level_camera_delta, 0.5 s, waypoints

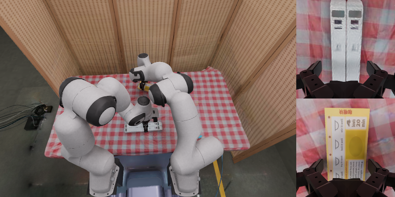R -34 1092 852, 1 100 -2, -35 -1 -94, 85. L -23 1073 480, 1 100 1, 8 1 -100, 85. Camera 1116, 0 84 55, 100 0 0

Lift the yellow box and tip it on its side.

R496509502502500501501 L488466496499501502501
